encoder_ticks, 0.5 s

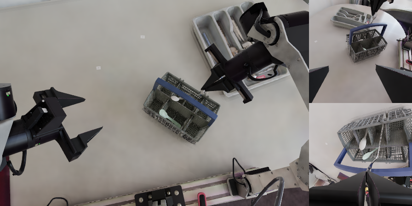R joints 2 101 97 -91 -39 56, 299 -181 247, -9 61 -79, -85 -46 -26, 3. L joints -12 76 78 -62 36 44, 273 125 293, 28 -65 -70, -92 -40 1, 87. Camera 151 -11 761, 25 -5 -97, -19 -98 0
2066,3198,3149,1017,1605,2689,3,1911,2915,2934,1338,2456,2547,87

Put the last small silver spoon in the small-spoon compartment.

2026,3210,3167,1016,1696,2659,0,1911,2915,2934,1338,2456,2547,87
